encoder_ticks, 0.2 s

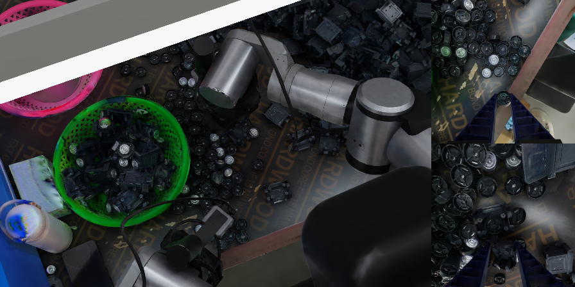R joints -74 -11 59 -38 -64 77 -64, 433 -46 23, 2 2 -100, 25 -97 -1, 41. L joints -5 42 -34 -137 31 85 98, 217 119 59, 19 -30 -94, -89 -46 -3, 23. Camera 100 142 1211, 25 -11 -96, -41 -91 0
1208,1920,2723,1611,1323,2923,1324,41,1996,2527,1658,485,2399,3015,3158,23

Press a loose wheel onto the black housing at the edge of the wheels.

1210,1919,2727,1611,1325,2923,1324,12,1995,2527,1656,485,2398,3015,3158,5
